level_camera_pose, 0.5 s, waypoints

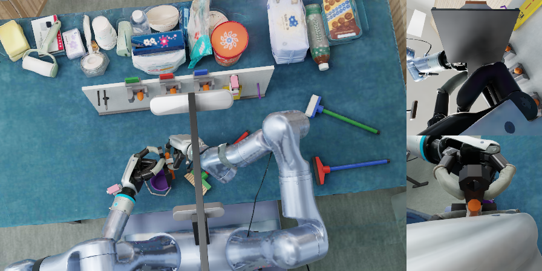R -100 1454 257, -60 60 -53, -24 50 83, 9, tips -7 96 111, -23 113 142, -32 79 99, -43 85 79, -59 88 69. L -117 1419 273, 76 -42 50, -26 51 82, 19, tips 13 95 116, 34 119 142, 27 81 76, 46 85 70, 60 86 57. Camera 1591, 0 97 23, 100 0 0
R475863314440560447476550583009t500500500i500500500m500500500r500500500l500500500 L471855318576458550474551582019t500500500i500500500m500500500r500500500l500500500

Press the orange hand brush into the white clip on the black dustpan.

R475863314440560447476550583019t500499502i500502501 L470854318576458550474551582000
